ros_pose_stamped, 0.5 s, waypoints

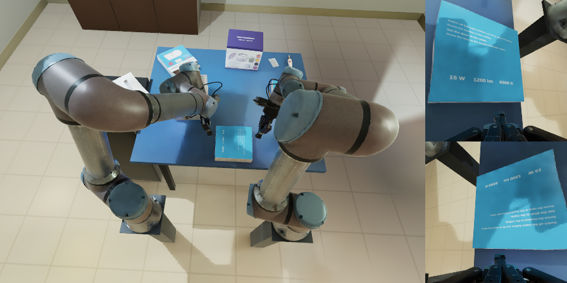R 359 -178 93, -48 31 -83, 87 0 -50, 0. L 362 50 92, -48 -30 -82, -87 1 50, 0. Camera -189 28 986, 49 1 -87, 5 -100 2
right_pose: {position: {x: 0.3594, y: -0.1784, z: 0.0933}, orientation: {x: -0.703, y: -0.646, z: 0.075, w: 0.286}}
right_gripper: {position: 0.0000}
left_pose: {position: {x: 0.3619, y: 0.0498, z: 0.0920}, orientation: {x: 0.701, y: -0.649, z: -0.075, w: 0.286}}
left_gripper: {position: 0.0005}

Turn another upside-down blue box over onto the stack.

right_pose: {position: {x: 0.3577, y: -0.1817, z: 0.0791}, orientation: {x: -0.702, y: -0.647, z: 0.074, w: 0.288}}
right_gripper: {position: 0.0004}
left_pose: {position: {x: 0.3591, y: 0.0490, z: 0.0783}, orientation: {x: 0.702, y: -0.648, z: -0.076, w: 0.286}}
left_gripper: {position: 0.0000}
